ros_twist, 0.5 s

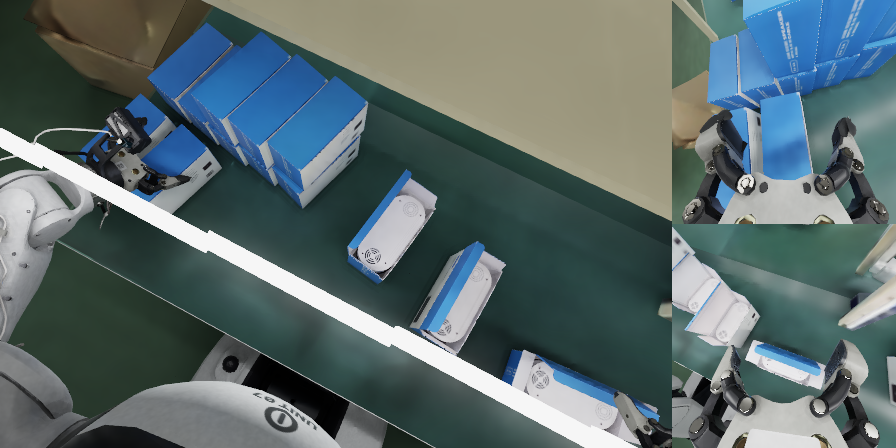R 352 -444 308, 74 34 -58, 39 -92 -4, 120. L 363 424 160, 80 -24 -55, -38 -91 -16, 119. Camera 239 -1 918, 19 10 -98, 46 -89 0

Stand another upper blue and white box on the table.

right_twist: {linear: {x: 0.000, y: 0.000, z: 0.000}, angular: {x: 0.00, y: 0.00, z: 0.00}}
right_gripper: {position: 0.120}
left_twist: {linear: {x: 0.090, y: -0.042, z: 0.047}, angular: {x: 0.03, y: 0.04, z: -0.10}}
left_gripper: {position: 0.120}
